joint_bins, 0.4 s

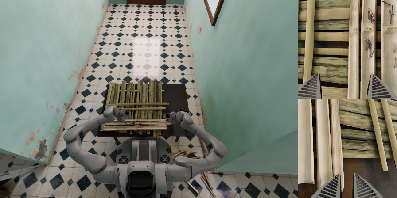R joints -36 -73 -46 -123 7 -42 50, 541 -223 69, 39 27 -88, 92 -12 37, 23. L joints -3 60 86 -116 -10 50 -51, 557 174 70, 28 -17 -94, -96 0 -29, 93. Camera -122 -40 1408, 55 -1 -83, -2 -100 0

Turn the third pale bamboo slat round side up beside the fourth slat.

148 143 119 151 126 122 161 51 114 101 136 176 125 114 88 203
